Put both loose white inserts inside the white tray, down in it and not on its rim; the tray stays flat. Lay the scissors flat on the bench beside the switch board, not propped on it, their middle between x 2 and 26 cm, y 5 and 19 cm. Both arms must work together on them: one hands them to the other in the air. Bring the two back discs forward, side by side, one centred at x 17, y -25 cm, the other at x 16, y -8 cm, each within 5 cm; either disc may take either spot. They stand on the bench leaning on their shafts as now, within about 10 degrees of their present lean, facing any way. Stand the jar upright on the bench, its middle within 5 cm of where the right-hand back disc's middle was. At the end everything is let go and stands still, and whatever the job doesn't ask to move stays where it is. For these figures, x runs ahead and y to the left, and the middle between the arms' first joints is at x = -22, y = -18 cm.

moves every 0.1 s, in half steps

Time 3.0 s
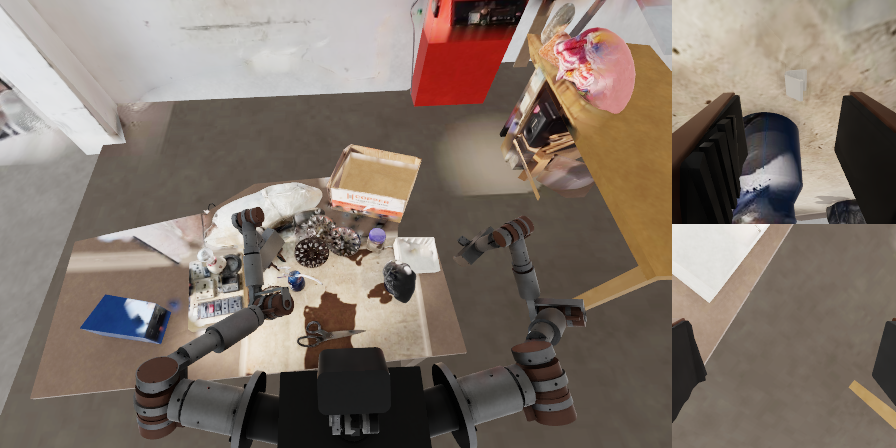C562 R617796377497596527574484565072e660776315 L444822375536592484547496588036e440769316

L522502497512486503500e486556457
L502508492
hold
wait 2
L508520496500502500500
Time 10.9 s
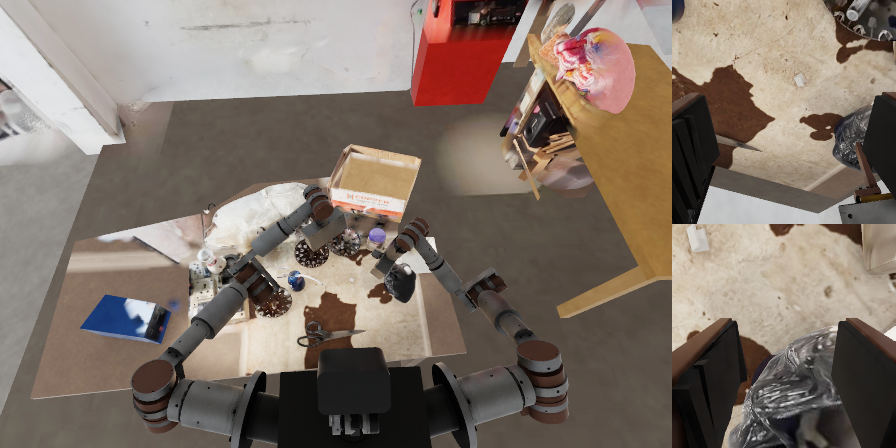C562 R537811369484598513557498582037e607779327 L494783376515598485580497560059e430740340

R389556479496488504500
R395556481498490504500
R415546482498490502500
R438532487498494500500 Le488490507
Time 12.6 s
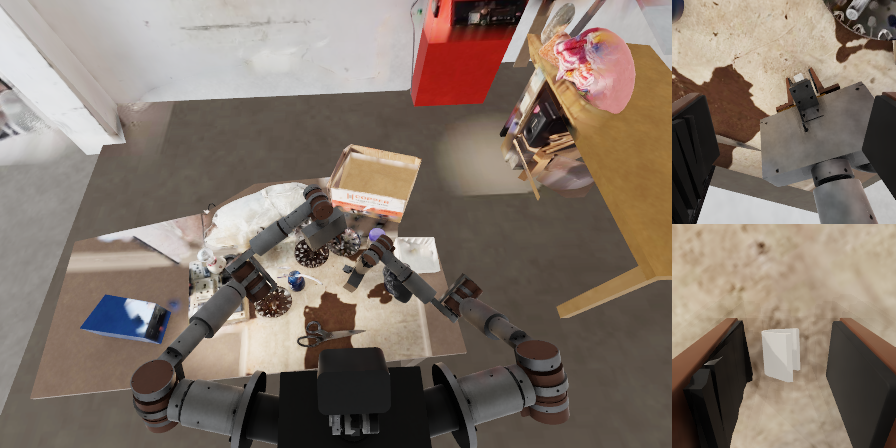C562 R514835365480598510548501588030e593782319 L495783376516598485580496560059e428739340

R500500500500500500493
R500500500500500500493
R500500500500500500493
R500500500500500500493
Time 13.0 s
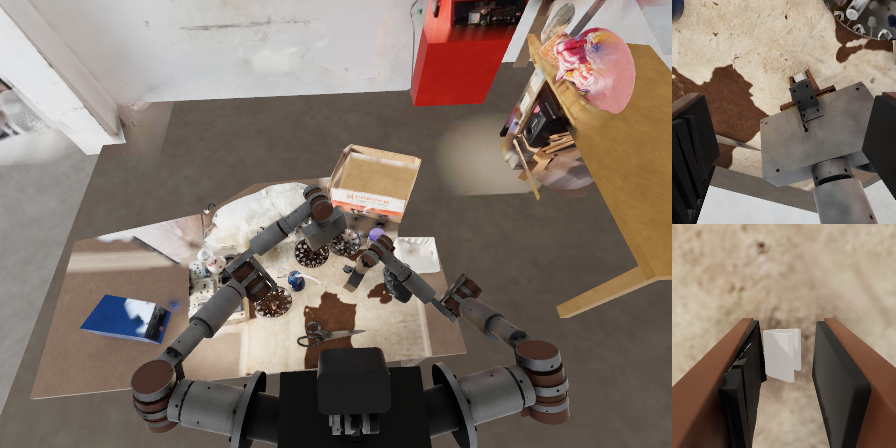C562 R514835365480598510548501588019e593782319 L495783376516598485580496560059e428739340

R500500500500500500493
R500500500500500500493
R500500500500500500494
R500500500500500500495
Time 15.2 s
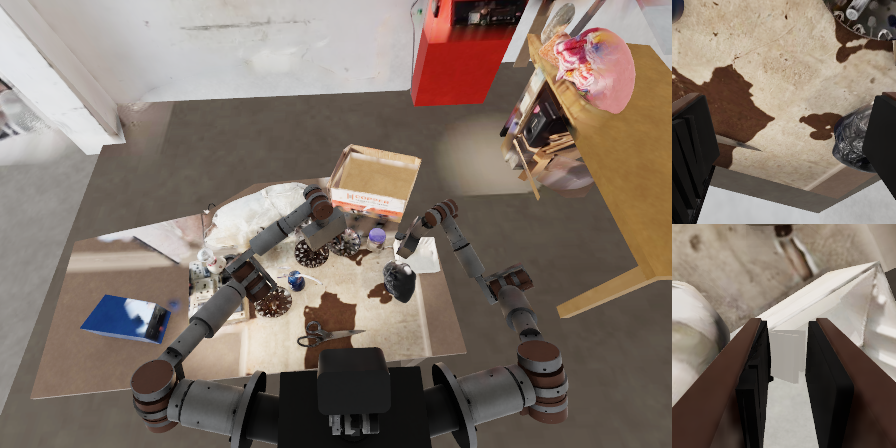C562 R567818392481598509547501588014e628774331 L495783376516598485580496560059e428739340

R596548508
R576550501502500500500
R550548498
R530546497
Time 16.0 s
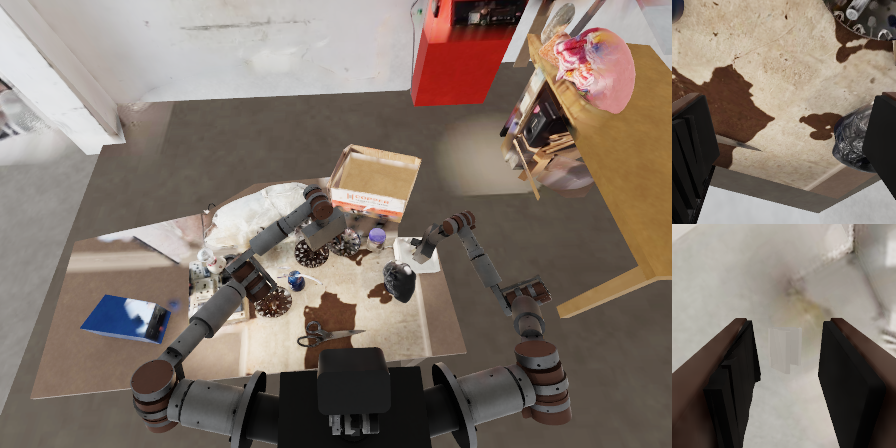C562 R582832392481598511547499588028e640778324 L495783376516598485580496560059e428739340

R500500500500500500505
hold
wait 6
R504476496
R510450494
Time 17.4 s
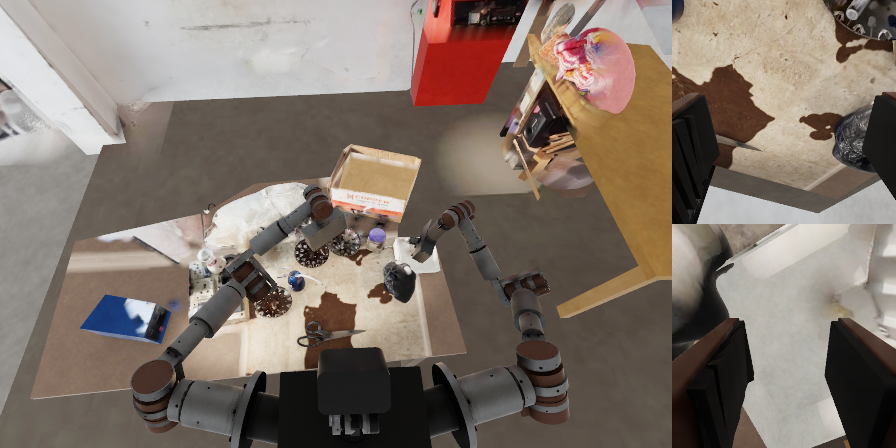C562 R574812383482598503540504592031e636773330 L495783376516598485580496560059e428739340

R411434436494480500507
R403448426494480500507
R402474418498480500505
R400494414502480498500
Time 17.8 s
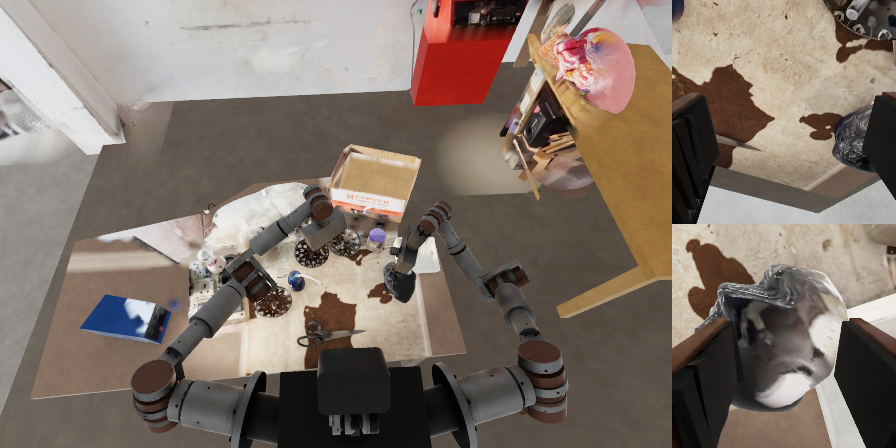C562 R554803367482598498526507596039e622773333 L495783376516598485580496560059e428739340

R404514410502480498505
R408522412502482500500
R410530410502482498500
R408532406502482498500
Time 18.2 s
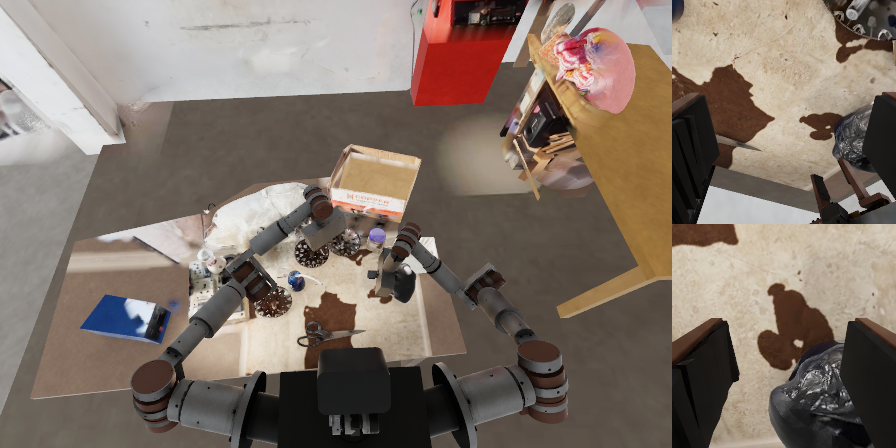C562 R535809348485599497513505599044e607778328 L495783376516598485580496560059e428739340

R408534406502482500500
R410534408504482500500
R410536404504482500500
R410536404502482500500
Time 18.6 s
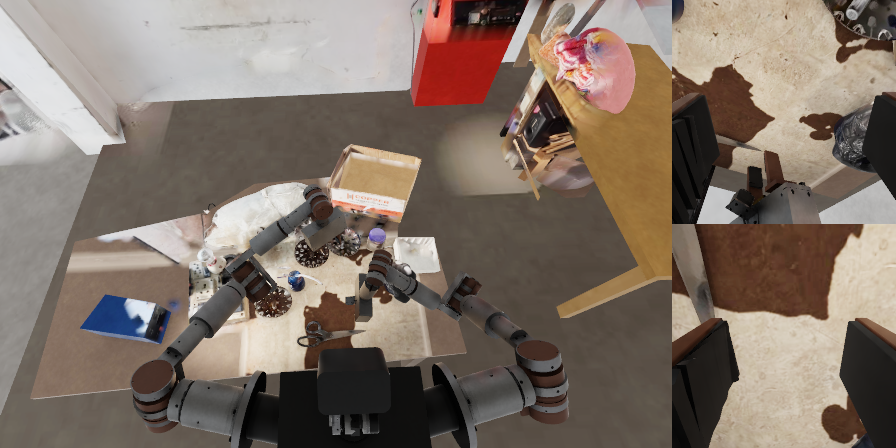C562 R515816328485599498500502600044e593782320 L495783376516598485580496560059e428739340

R412532408502482500500
R416532410502484500500
R429526425502486500500
R447520442502490500500
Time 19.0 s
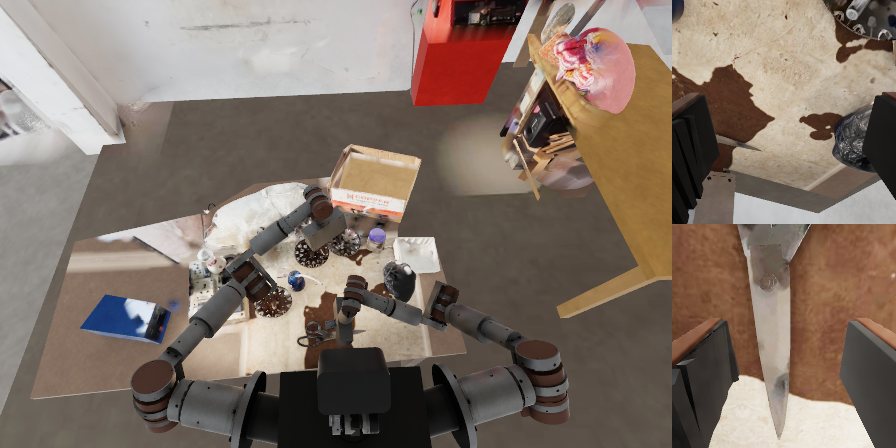C562 R499823311485599499489500599044e581782312 L495783376516598485580496560059e428739340

R473508471
R494502492e496494506
Re502494510
hold
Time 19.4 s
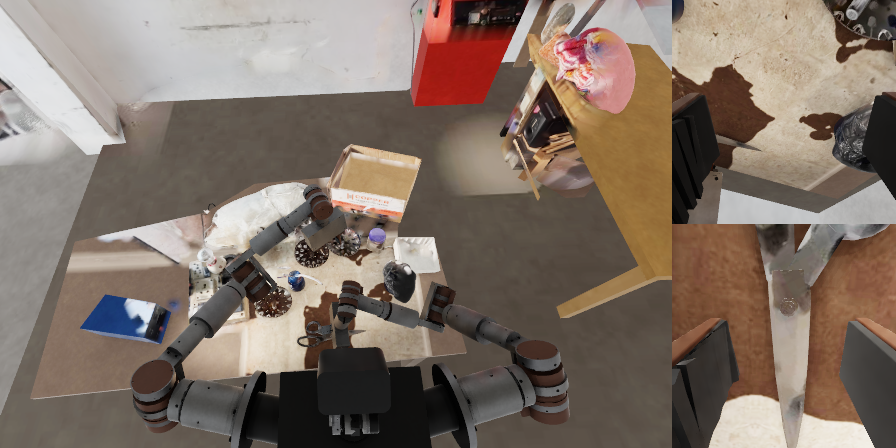C562 R497824309485599499488500599044e579782311 L495783376516598485580496560059e428739340

hold
hold
R498520500500498500500
R498542502500496500500
R498546502
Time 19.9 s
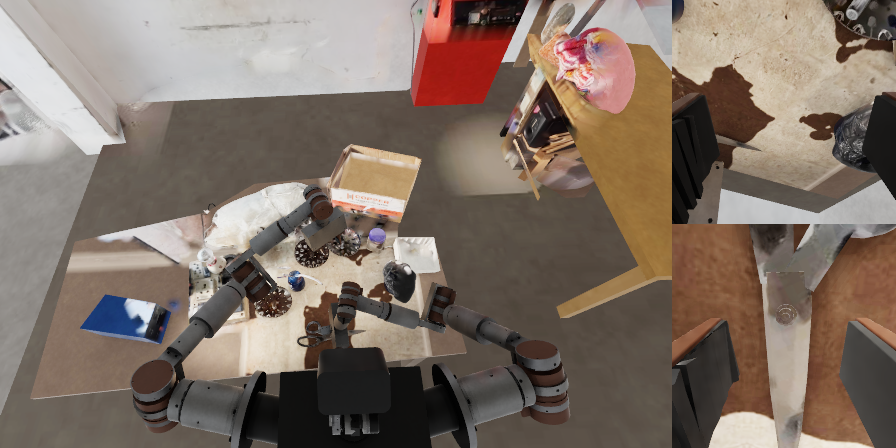C562 R496829310485599499486499599044e580783310 L495783376516598485580496560059e428739340

R498542500498498498500
R498532498
R498522498
R498510500e504496508
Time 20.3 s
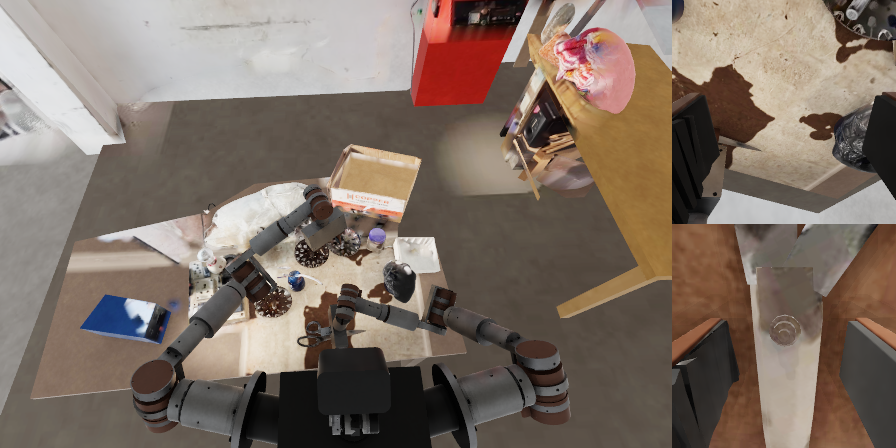C562 R496835309486599498486500599044e581784309 L495783376516598485580496560059e428739340

Re504494510
hold
hold
hold
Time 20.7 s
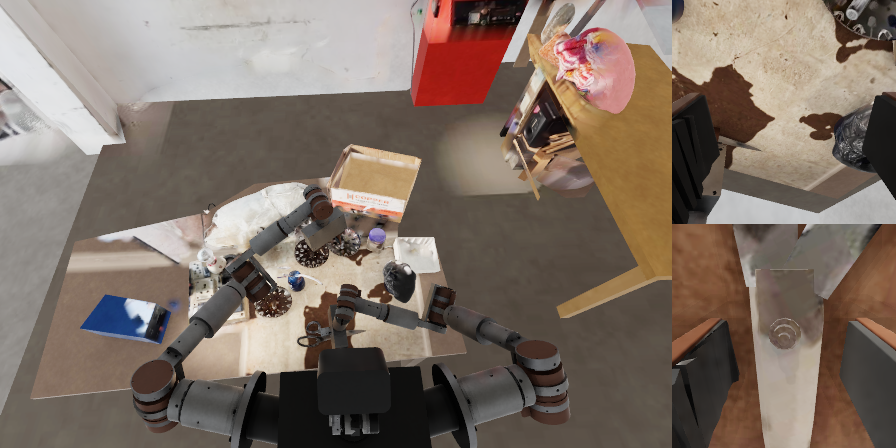C562 R496835310486599498486500599044e581783310 L495783376516598485580496560059e428739340

R500500500500500500460
R500500500500500500460
R502500500500500500474
R502500500500500500474
R500500500500500500474
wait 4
R504478510500508500490 L488522495513506513500
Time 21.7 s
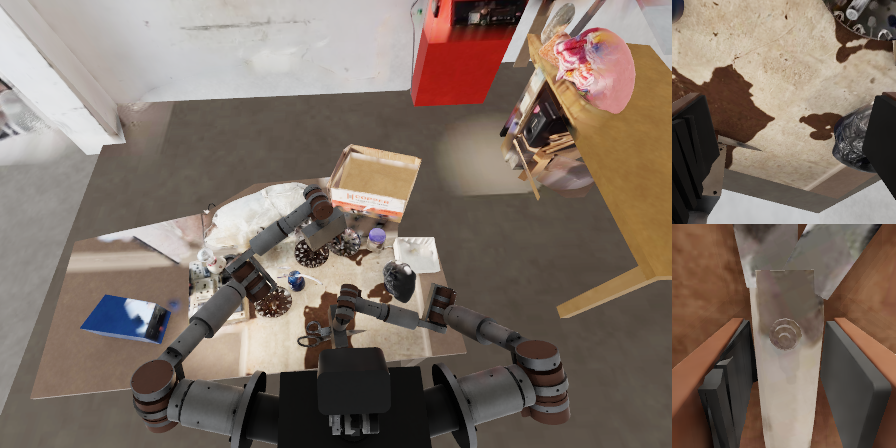C562 R496835310486599498487500599027e581783310 L494784376514598487580497560059e428740340

R505456520500516500490 L476542489525512525500
R516442553502542502490 L473552483529514529500
R526440583502566500490 L471552485531516527500
R530444597500574500490 L484530489517510515500
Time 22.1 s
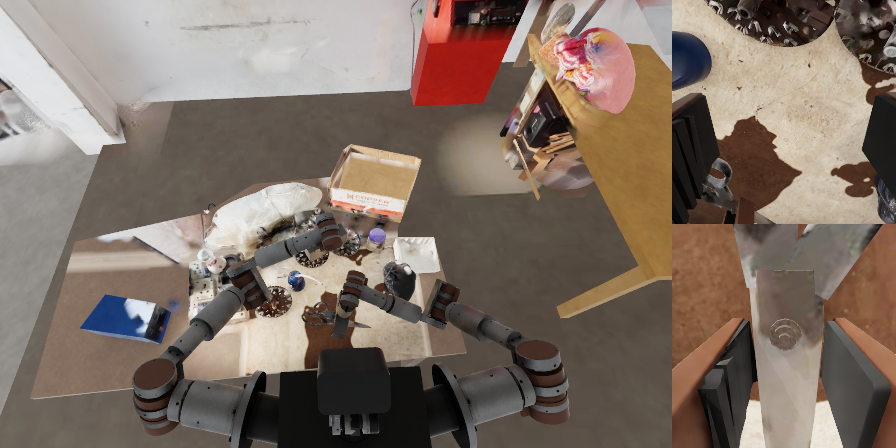C562 R500823323486599503524500597027e581781314 L489794374495600507586501551059e427747338

R530444599500576502490 L498508496
R530442603500578500490e497474532
R528440601500576500490e488466538 Le506512492
R518450583502560500490 Le506512492
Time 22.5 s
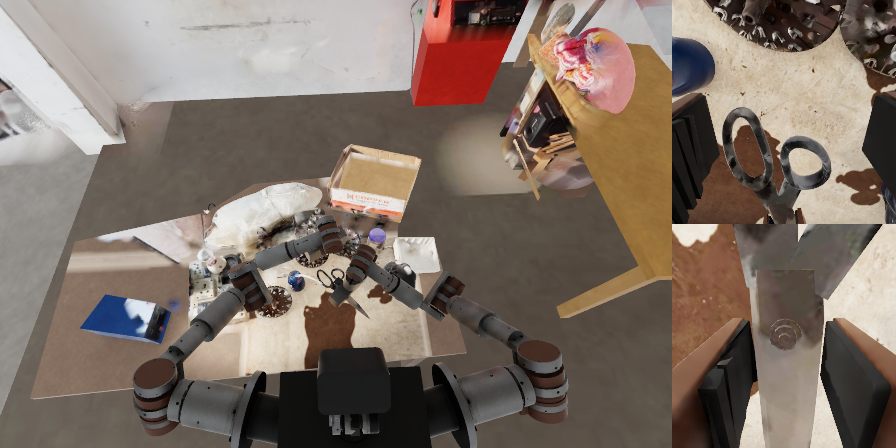C562 R507811344490599510573500568027e580776319 L488794374493599508586501551059e427748338

R511460561502544500490
R505478532500522500490
R500492510
hold
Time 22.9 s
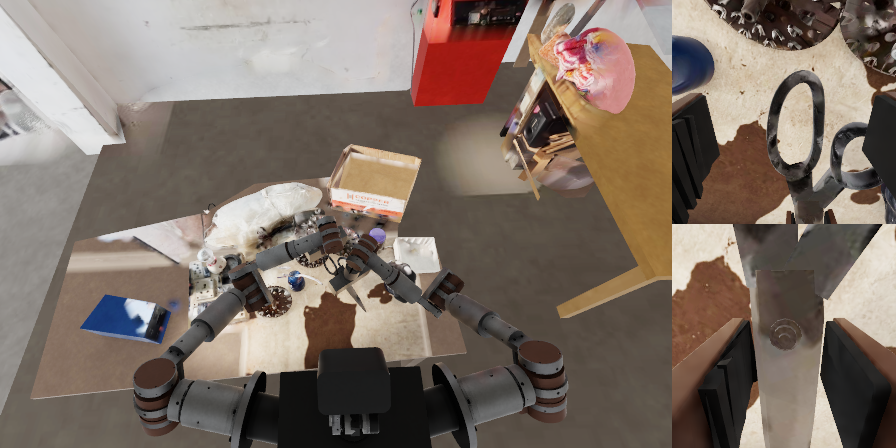C562 R508807350492599512583500556027e578774321 L488794374493599508586501551059e427749337

hold
hold
L500524504500504500500
L502550510500506500500
L500556508
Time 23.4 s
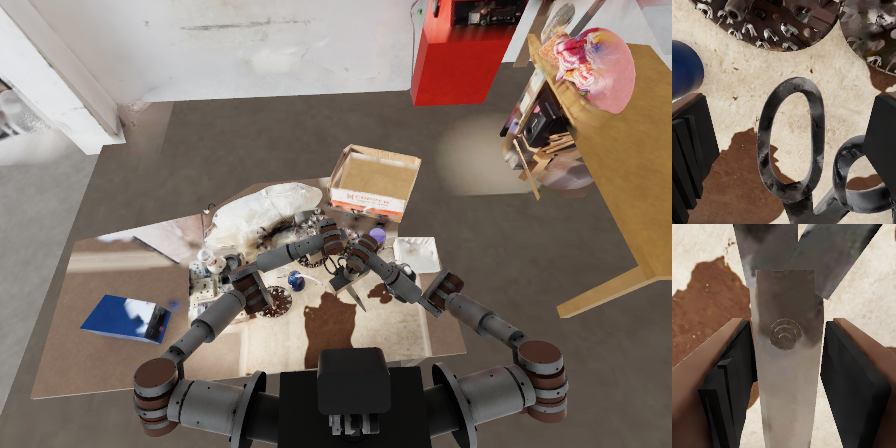C562 R508807350492599512583500556027e578774321 L489800375494599508587501549059e427751336

L498552504
L496538502
L496526502e505522488
L498512502500502500460e506516490
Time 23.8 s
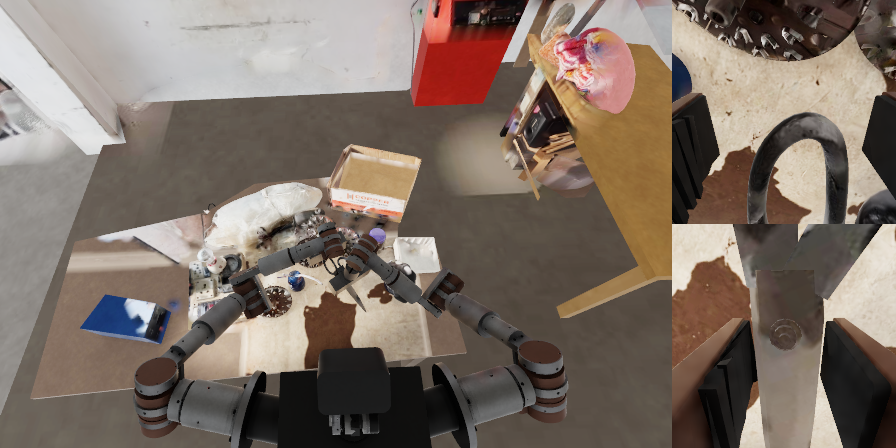C562 R508807350492599512582500557027e578774321 L488808376494599509587501549050e427755335

L502504496498502500460
L502500500500500500460
L500500500500500500463
L500500500500500500463
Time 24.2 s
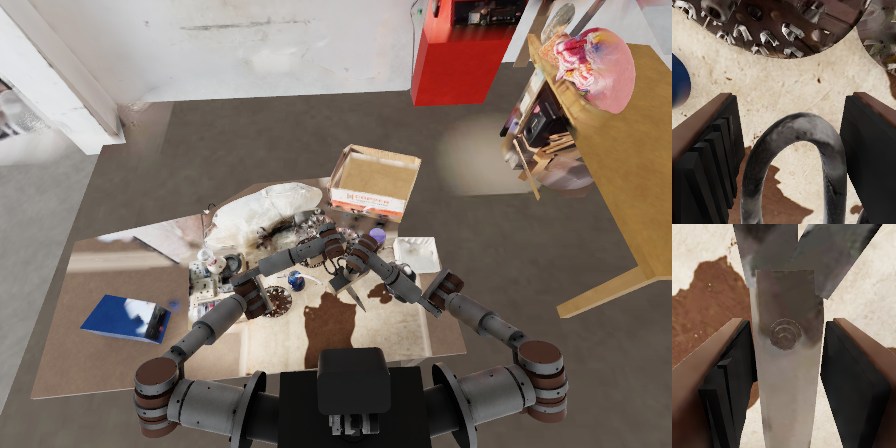C562 R508807350492599512582500557027e578774321 L488808376494599508588502548038e427755334

L500500500500500500463
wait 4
R500500500500500500518
R500502500500500500518
R500500500500500500513
hold
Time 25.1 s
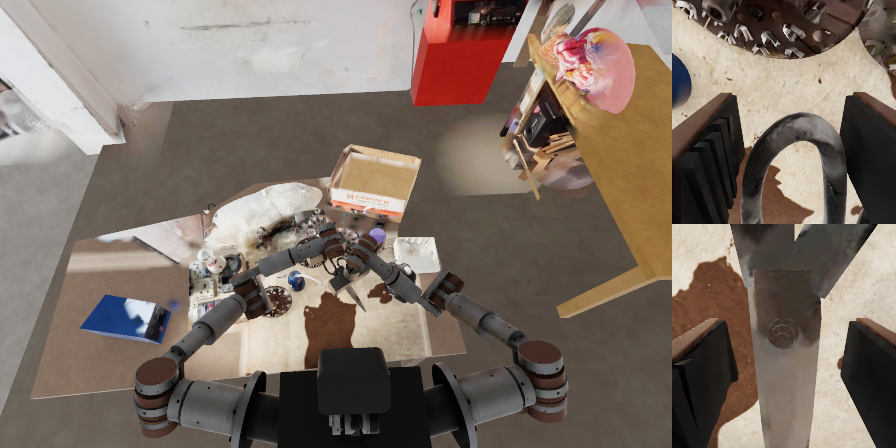C562 R508807350492599512582500557044e577773321 L488809376493599508588502548038e427755334

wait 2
R502478496
R504456494
R514430497508504506492
R526410495516510511492
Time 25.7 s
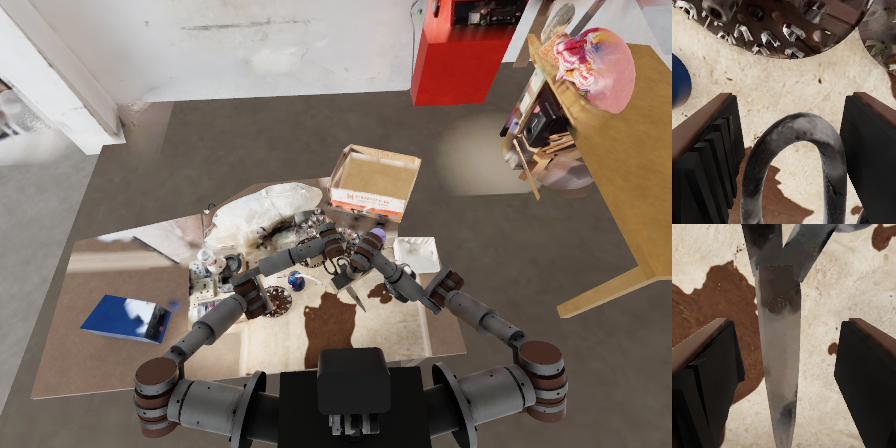C562 R510795349490598516584500554038e577771323 L488809376493599508588502548038e427755335

R528426505512512509495e519478533 L485490517500512500490
R527448515506514504500e520472537 L470478535500524500490
R517470513504510500500 L457452560500526500490
R504492504 L453432578500526500490
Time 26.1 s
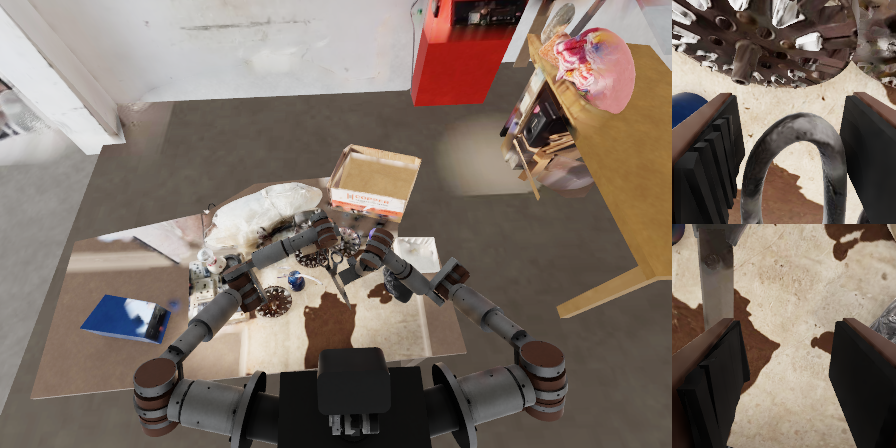C562 R515786351488597521588500547034e580767329 L482801385495600508595502532038e422749338

L447420578502520500490e479444527
Re515488517 L441412573502512498490e481444523
Re519486521 L430432555500512498490
L414450540500512500490
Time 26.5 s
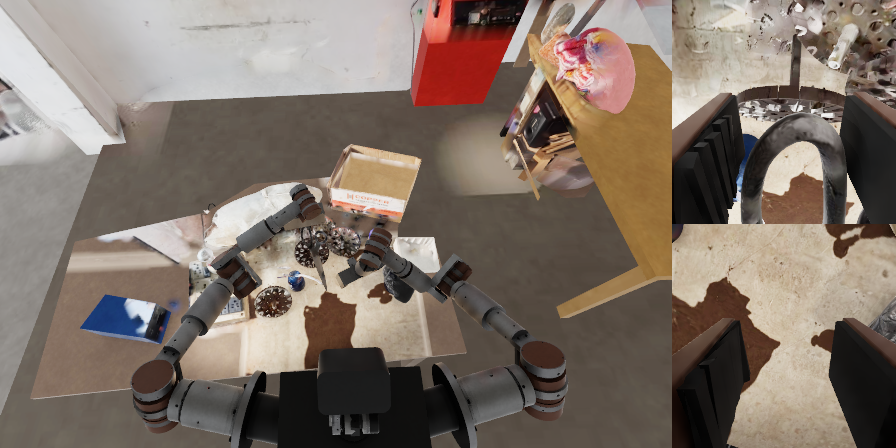C562 R515786350489597521588500547034e582765331 L467786398496599510598502520038e414740343

L399482526500518500490
L385506515500526500490e412538494
Re513490515 L384536505500526500490e411556482
Re515486517 L384552501500528500490
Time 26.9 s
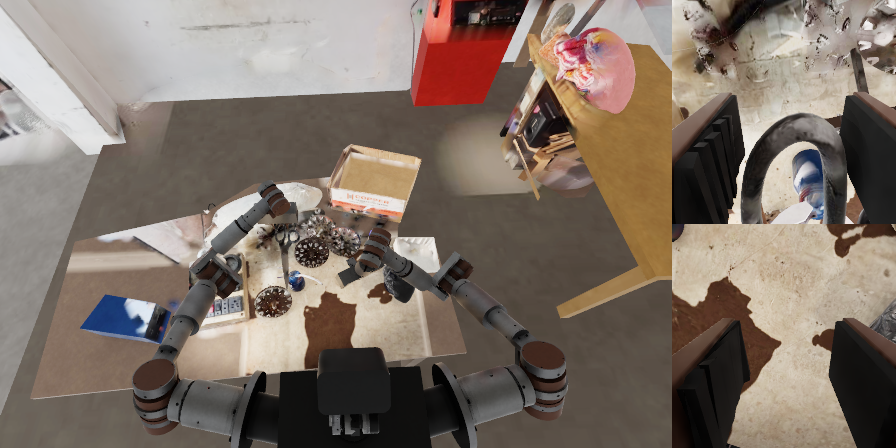C562 R515786350488597520588501547034e583764332 L443789401498599511600502501038e396746342

L388560495500526502490
L394562493500522500490
L412562492500516500490
Re511490513 L432564491498510502490e455540468
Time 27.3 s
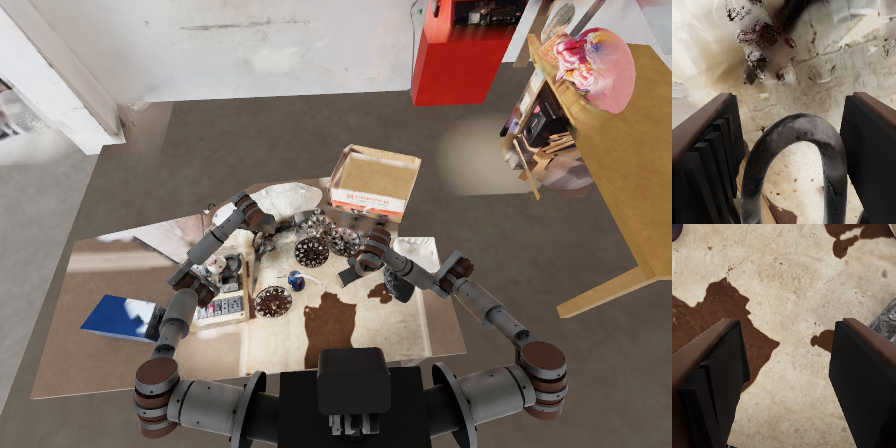C562 R515786350489597520588500547034e583763333 L423802400499599511599502485038e378753335

Re513488515 L456558494e479536475
L480550497
L492536498
L496528498
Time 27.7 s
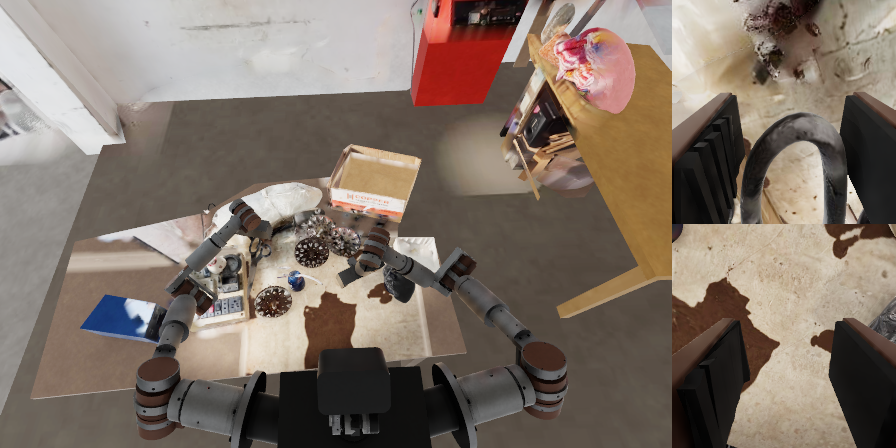C562 R515786350489597521588500547034e585762335 L419810399500599510599502484038e376758332

L498514498
Re508494508
Re508494508
hold
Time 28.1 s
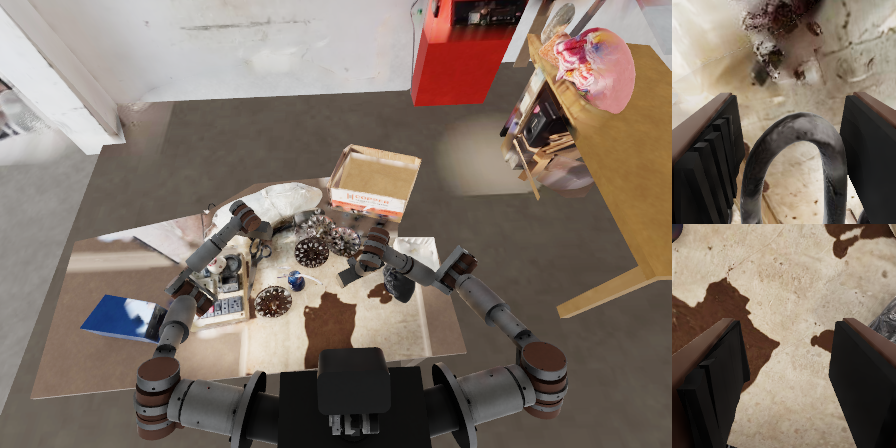C562 R515786350489597521588500547034e585761336 L419812399500599510599502484038e376759331

hold
hold
L502526498
L502550496
L503568486
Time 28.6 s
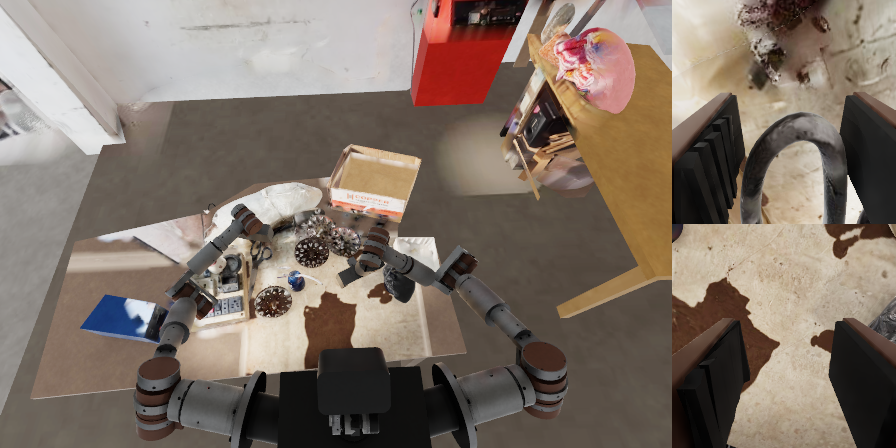C562 R515786350489597521588500547034e585761336 L419819399500599511599502484038e375762329

L503574480
L506560464
L506544450
L504534456e494540464
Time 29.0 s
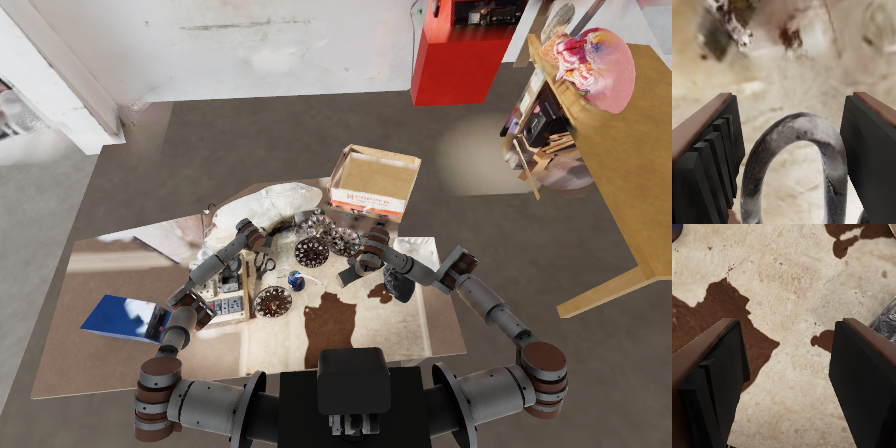C562 R515786350489597521588500547034e585761336 L420830391500599511599502484038e374769324

L502530464e495536468
L503528478500498498490
L500524492
L500512496500500500519
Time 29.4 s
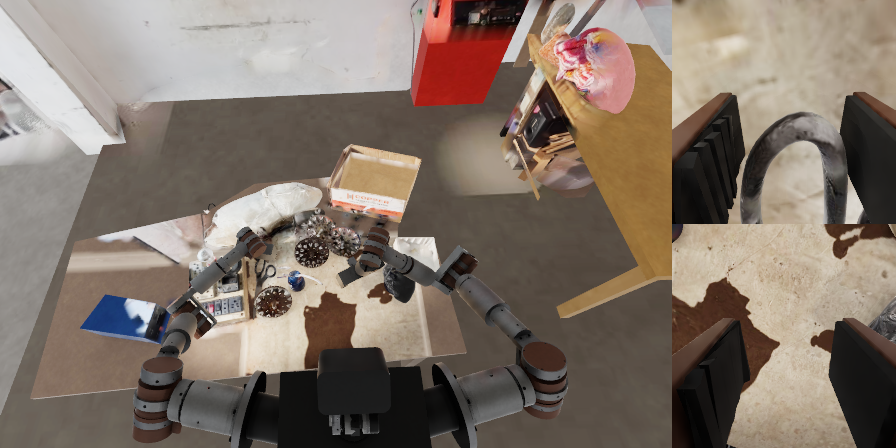C562 R515786350489597521588500547034e585761336 L421835388500599511599502484039e374774319

L500504498500500500519
L500500500500500500515
hold
hold
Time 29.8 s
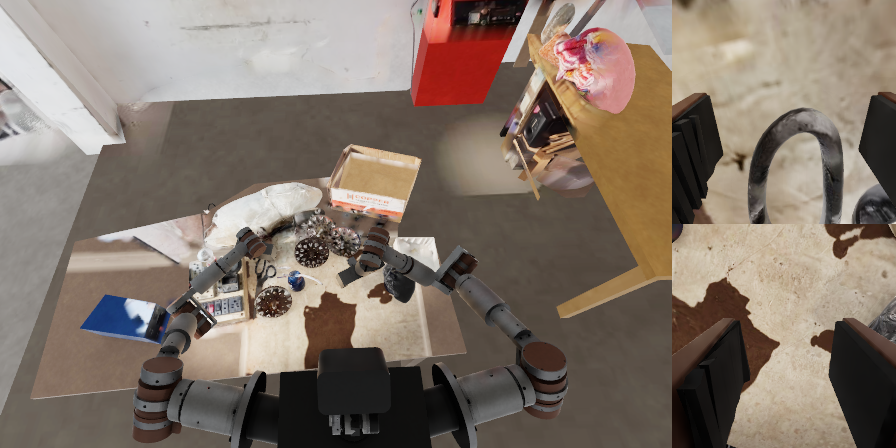C562 R515786350489597521588500547034e585761336 L420835388500599511599502484057e374774320

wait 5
R493514526504510502500 L500470496
R486526551506522504500 L502440494
R478542583510536504500 L516430503500500498476
R473554609512548505500 L530428509500500498476
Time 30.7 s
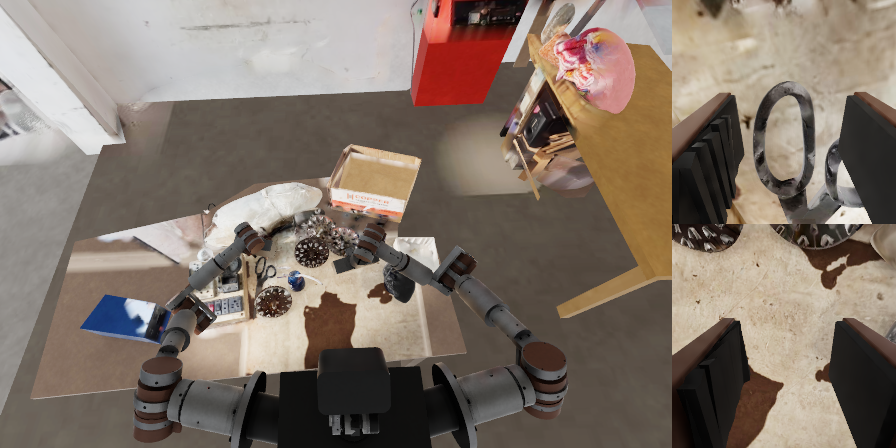C562 R511792365491595529596501527034e584761335 L422824387500599510599502484035e374771322

R471558613512550503500 L520458507502500498494
R469558613514550503500 L506488504
R478548587510538500500 Le508506498
R481536565508528498500 Le508506498
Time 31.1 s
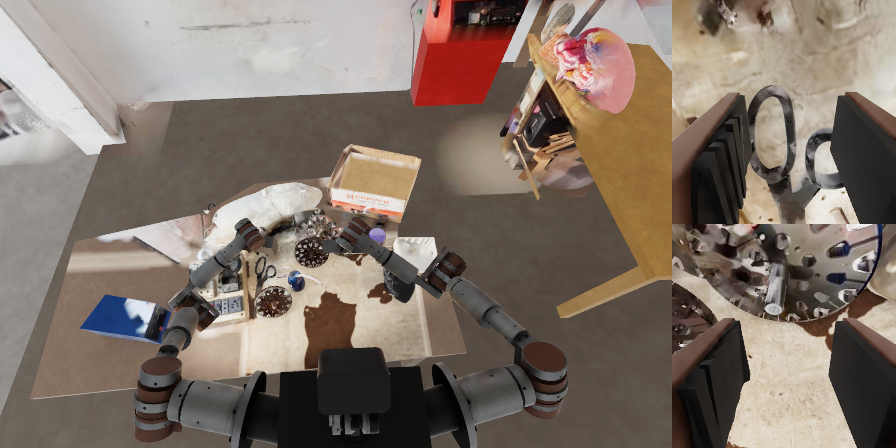C562 R506804387501592539600501495034e576759332 L424820388501599511599501484032e375770323

R489516532504516500500
R496502504
hold
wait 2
R500522508
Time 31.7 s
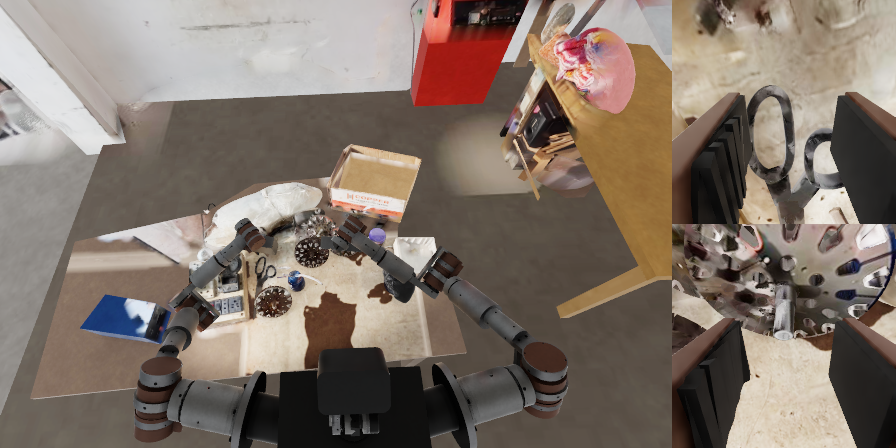C562 R505805389502592540600502491034e573757332 L424820388501599511599501484032e376770323

R497546516500504498500
R499552516
R499548514
R501536512
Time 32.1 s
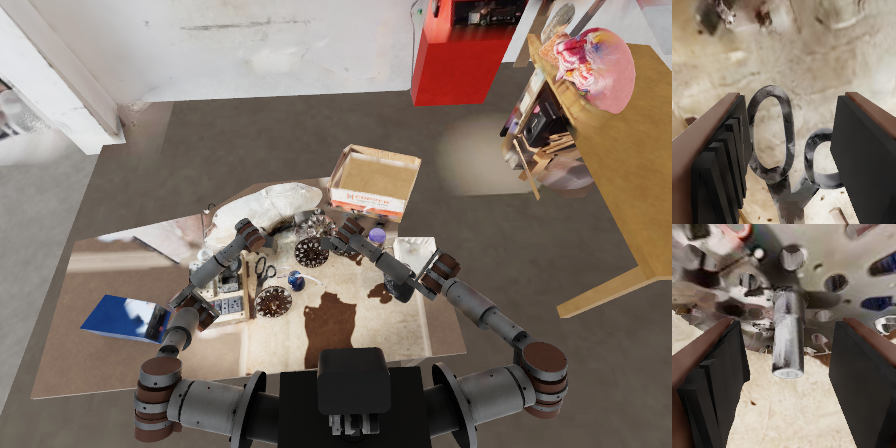C562 R504816393503592540599501489034e571758330 L424820388501599511599501484032e376770323

R502522508
R502510504500500500466
R500504500500500500466
R500502500500500500486
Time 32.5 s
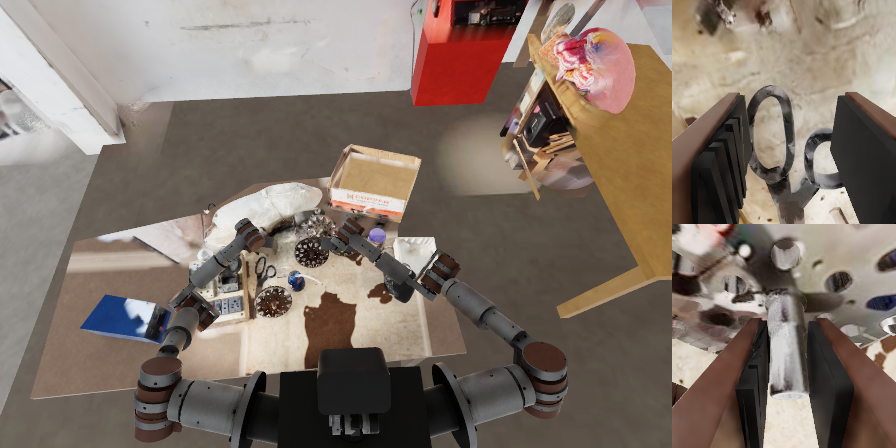C562 R505818394504591540599501489014e571758330 L424820388501599511599501484032e376770323

R500500500500500500487
R500500500500500500487
R500500500500500500487
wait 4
R504484496500502500490
R510468494500504500490
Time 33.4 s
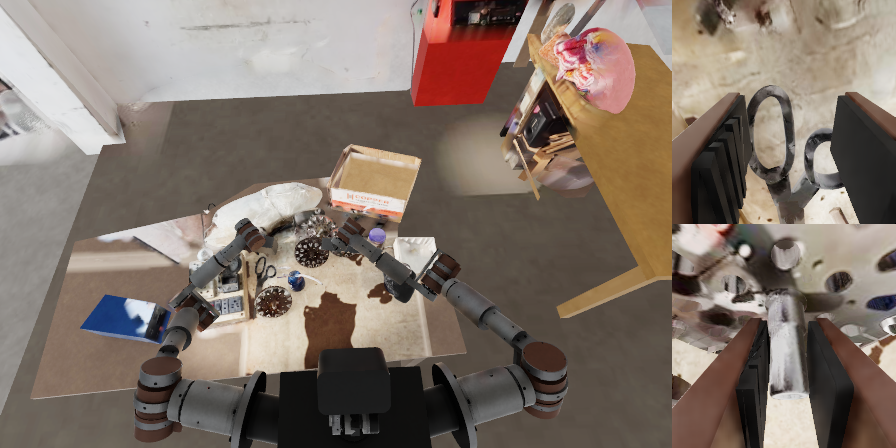C562 R505817393504592539599501488014e571758330 L424820388501599511599501484032e376770323

R533466469500510500490
R556466446502514500490
R542472420500504502490
R522474403500496500490
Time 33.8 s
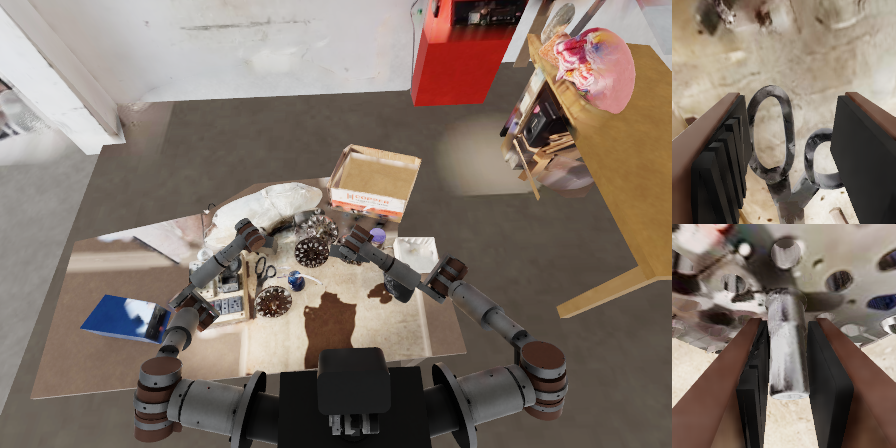C562 R514810382507592539598500481014e579765330 L424820388501599511599501484032e376770323

R493474386500484500490
R471476379500476500490
R467490376500474500490
R464502372502474502490
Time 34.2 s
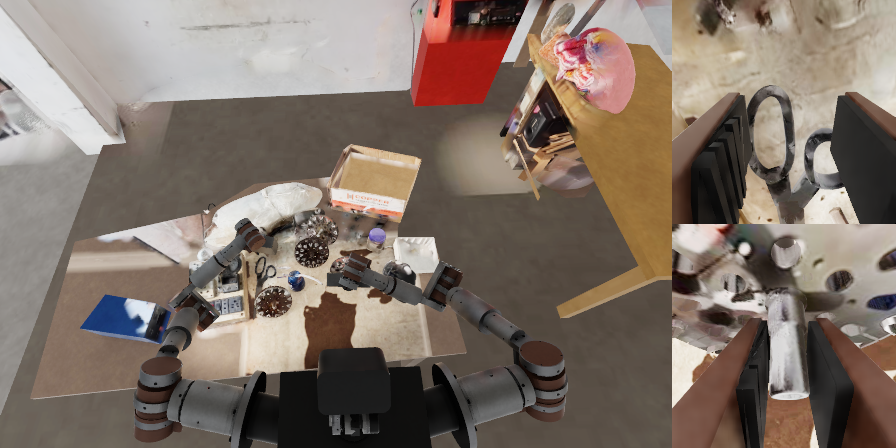C562 R509806353500592540600500499014e579771324 L424820388501599511599501484032e376770323

R467518376500476500490
R470526373500474500490
R467530388500474500490
R460534404500474500490
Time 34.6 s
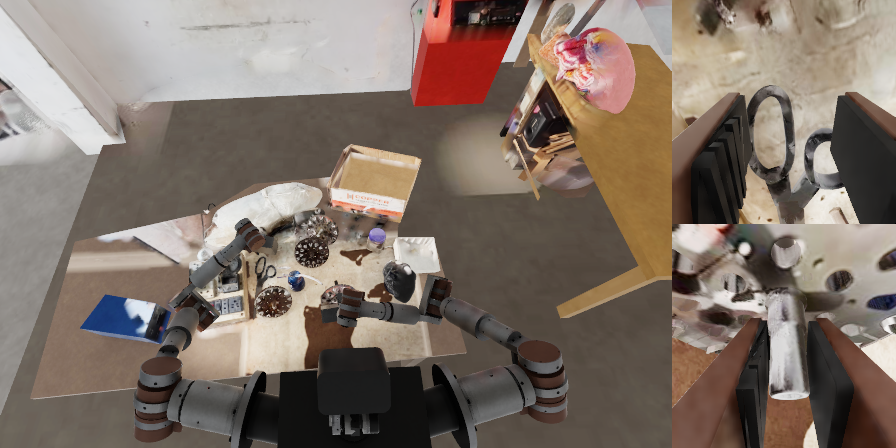C562 R502811328493592539598500517014e576776316 L424820388501599511599501484032e376770323

R452524450500476500490
R450512490500478500490e482484507
R443502526500480500490e481470521
R440496551500482500490
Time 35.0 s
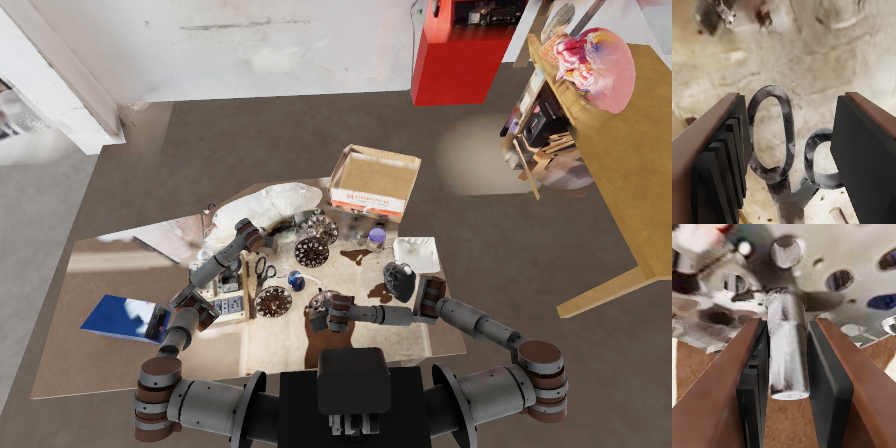C562 R490814328486592537594501534014e572774315 L424820388501599511599501484032e376770323

R458504546500490500490
R475516531500494500490
R489522516
R498520506
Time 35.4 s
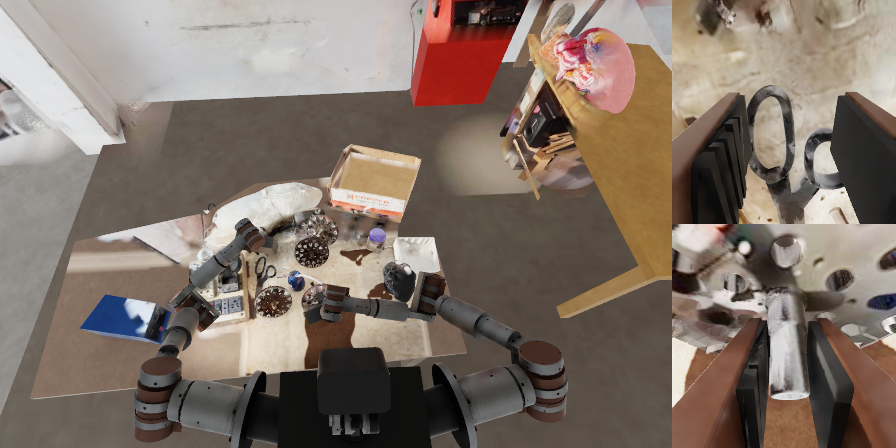C562 R485817333484592536593501538014e570772317 L424820388501599511599501484032e376770323

R500512500502500500520
R500502500502500500520e502494508
R500500500500500500513e502492510
hold
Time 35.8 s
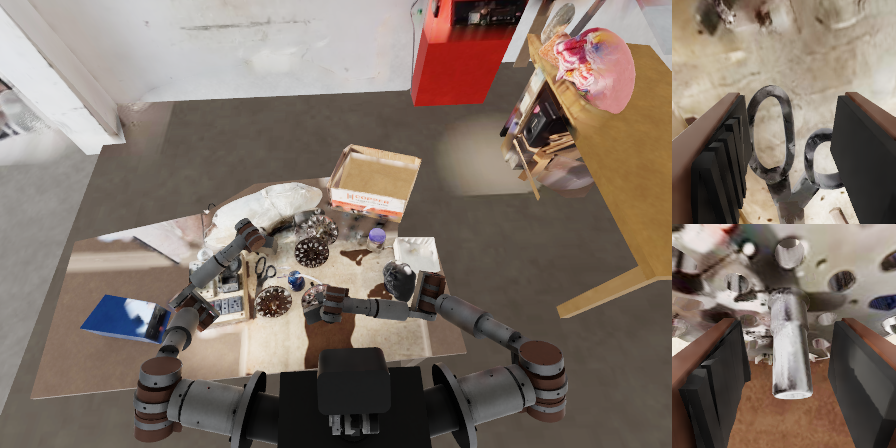C562 R485818333484591537593501538034e571771317 L424820388501599511599501484032e376770323

hold
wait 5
R504476492 L480498509502502502500
R509454480 L459498520504506504500
R533458467500496502500 L428498533508508504500
